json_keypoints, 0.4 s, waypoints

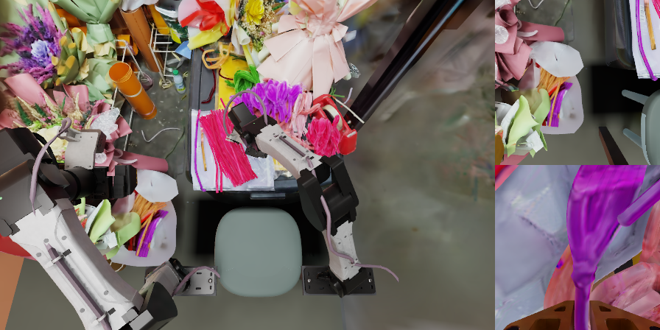R 426 -19 47, 35 -20 -92, 87 -31 39, 7. L 225 346 311, 43 -1 -90, -1 -100 0, 94. Camera 43 42 869, 35 -1 -94, 0 -100 1
{"right": {"points": [384.9, 5.1, 157.2, 414.6, -14.6, 41.8, 438.1, -23.0, 52.5]}, "left": {"points": [173.1, 346.5, 419.4, 224.7, 288.6, 311.5, 225.5, 402.6, 311.0]}}

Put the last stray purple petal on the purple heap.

{"right": {"points": [365.1, 0.9, 182.4, 403.9, -21.0, 70.6, 420.8, -26.8, 79.4]}, "left": {"points": [173.1, 346.2, 419.7, 224.6, 288.5, 311.7, 225.4, 402.5, 311.3]}}
